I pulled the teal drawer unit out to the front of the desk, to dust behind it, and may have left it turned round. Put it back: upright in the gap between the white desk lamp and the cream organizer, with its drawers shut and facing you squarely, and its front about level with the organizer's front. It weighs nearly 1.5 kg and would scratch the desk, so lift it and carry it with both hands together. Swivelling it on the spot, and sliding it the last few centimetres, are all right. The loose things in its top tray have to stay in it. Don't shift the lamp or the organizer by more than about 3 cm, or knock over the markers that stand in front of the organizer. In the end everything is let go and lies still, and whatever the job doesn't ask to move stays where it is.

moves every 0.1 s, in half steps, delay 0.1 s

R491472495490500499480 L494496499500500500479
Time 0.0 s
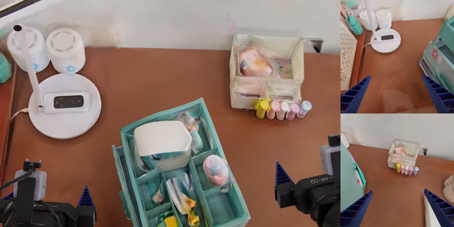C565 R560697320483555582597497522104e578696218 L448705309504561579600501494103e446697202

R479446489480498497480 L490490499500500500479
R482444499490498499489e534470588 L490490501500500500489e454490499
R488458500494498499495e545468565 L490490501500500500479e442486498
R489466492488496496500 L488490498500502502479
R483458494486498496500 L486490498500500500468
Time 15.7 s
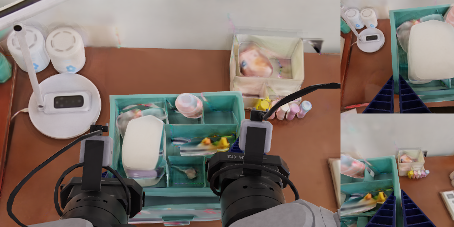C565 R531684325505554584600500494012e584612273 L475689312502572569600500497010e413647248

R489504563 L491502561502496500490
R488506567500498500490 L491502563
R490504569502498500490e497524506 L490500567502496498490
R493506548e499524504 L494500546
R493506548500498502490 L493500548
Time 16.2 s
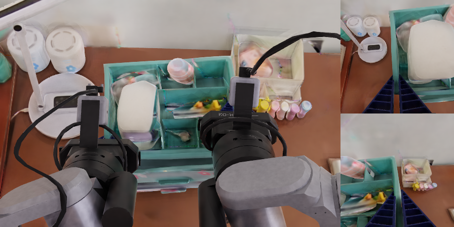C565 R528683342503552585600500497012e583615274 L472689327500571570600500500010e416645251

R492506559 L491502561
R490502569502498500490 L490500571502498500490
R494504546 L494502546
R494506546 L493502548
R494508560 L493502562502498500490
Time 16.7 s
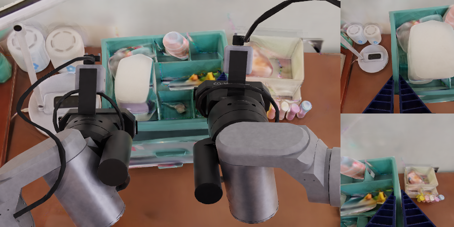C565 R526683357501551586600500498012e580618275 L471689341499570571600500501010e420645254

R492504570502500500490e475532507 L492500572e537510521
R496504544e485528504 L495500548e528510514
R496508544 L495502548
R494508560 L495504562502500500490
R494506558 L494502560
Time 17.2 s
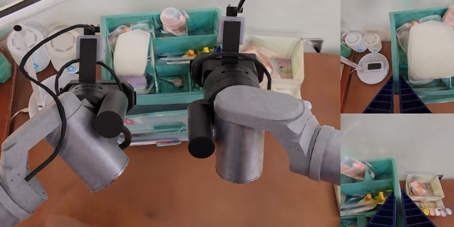C565 R525684371501551586600500498012e574623276 L469690355499570572600500501010e427646258

R495514550502500502490 L495510552
R495522548 L495518552
R497528534 L497524538
R497528520 L497526522502498500490
R497530506 L497524508
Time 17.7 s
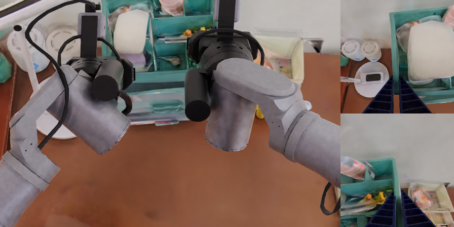C565 R524687383501549587600501498012e565629277 L468693367499568573600500502010e435646262

R498528500 L500524502
R498524498 L500522500
R498520498 L500518500
R497518495500498500517 L499518496498500500514
R495516495498498500517e502514498 L497516495496500499511
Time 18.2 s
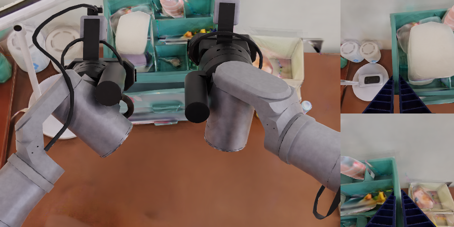C565 R524690384502549587600501497014e564632277 L469696369499567574600500501011e437647262

R493516493496498499513 L495516495496498501508
R499520492 L497512495
R501518492 L497510495
R501518492 L497510495
R499514496 L499510496
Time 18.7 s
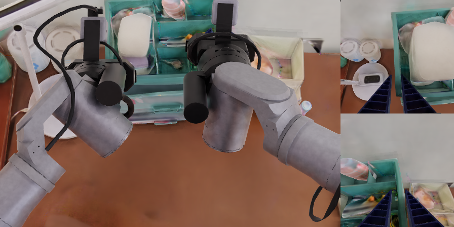C565 R523691384501549587600501498028e564632277 L469697368498568574600501502020e437647262

R500472472488500498500 L499472465488500498500
R500436443478502499500 L499434437478502497500
R491440466490500501500 L501436466490502499500
R489478490 L503474494e498500500
R499502496 Le502512498
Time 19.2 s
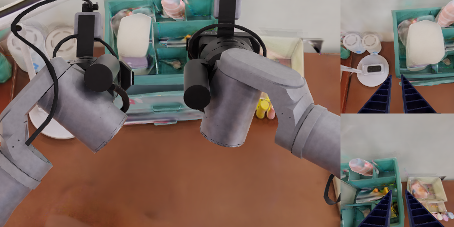C565 R523683377502557582600500497028e568625277 L469689360499575567600500501020e433643262

hold
hold
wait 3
R504504484 L509510481512510500494
R506508469 L521518463522518499494
R506512460 L529528450525520497491
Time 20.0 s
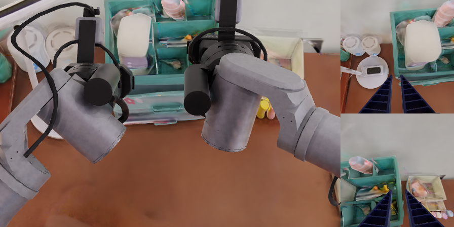C565 R524683375503557582600500497028e570625277 L470690359502570571600499497016e430647259

R506512458 L533524450527522496494
R506512458 L531530452525520497494
R506512458 L531534454523518497500
R506512458498498500500 L535546467516516498493
R506512458 L531560478510512499500
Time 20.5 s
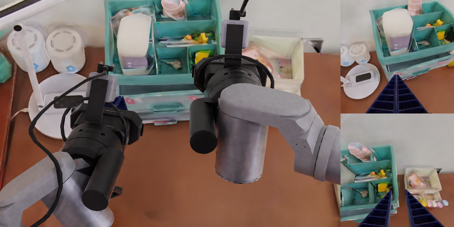C565 R526686365502557582600500497028e577623276 L477697348517552584598500480001e418659246

R505510462 L533566493504506499500
R505510466e521510497 L528570504e538552489
R504506474e519512497 L523558507500500498500e535544493
R498504486 L506532527
R497498495 L495510548
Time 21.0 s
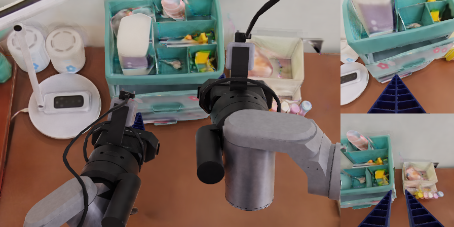C565 R528688357502557582600499497028e582624275 L484711348521548585597500476000e424669243

R500498500 L494496556
L495496548
L496498540
L497498536
R501482494498500500509 L495486493
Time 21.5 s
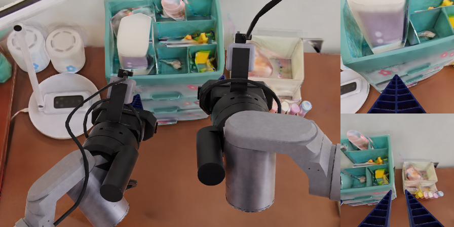C565 R528688356502557582600500497028e583624275 L483712359521549585597500476000e428667248

R504466488498500500509 L492470454
R501462492502500500505 L495474449
R504460488502498500509 L491460452500500500518e464502471
R506454483500500500509 L479442449500500500518e456492469
R506444485500500500513 L470424453502502498535
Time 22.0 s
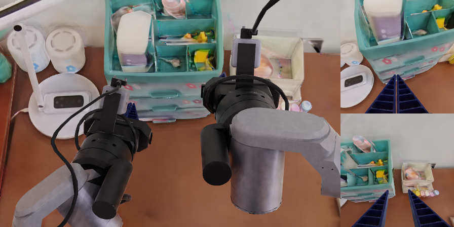C565 R530681354503558581600500497042e586620274 L480705349520549585597501477010e421666244

R503446482500498500509 L465418463502502500524
R506444483502500500513e519484493 L462412468502500500534
R505446482502500500509e517486492 L466410469502500500523
R501472490500498500505 L482444483502500500512
R500488498 L497478495
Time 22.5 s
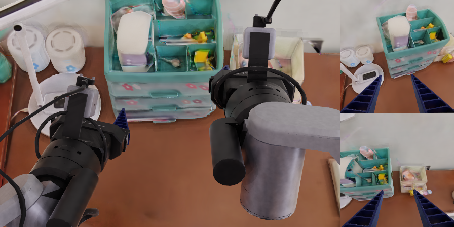C565 R531668349502558582600500497061e589615272 L471686340520549585597501477060e409656239

hold
hold
hold
hold
hold
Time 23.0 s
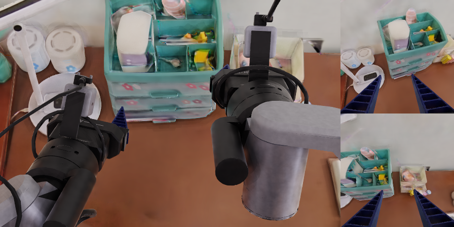C565 R531667349502558582600499498061e590614272 L471684340520548585597501477060e408655239

hold
hold
hold
hold
hold
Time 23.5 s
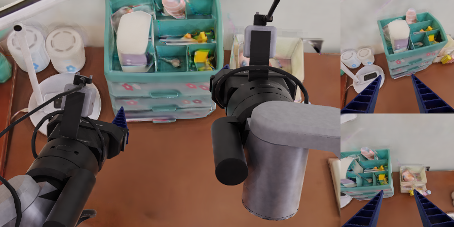C565 R531667349502558582600499498061e590614272 L471684340520548585597501477060e408655239

hold
hold
hold
hold
hold
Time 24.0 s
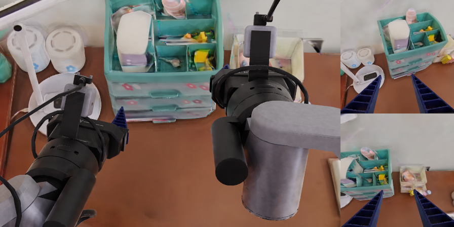C565 R531667349502558582600499498061e590614272 L471684340520548585597501477060e408655239

done
